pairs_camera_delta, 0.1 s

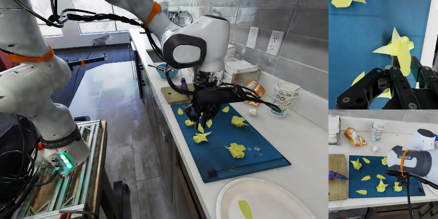R 131 57 591, 1 84 54, -98 12 -17, 24. Camera 451, -4 -83 -55

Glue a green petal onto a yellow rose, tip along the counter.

position x=+2 y=+12 z=-1 rotation rx=+1.0 ry=+1.1 rz=-1.0 grip=-24
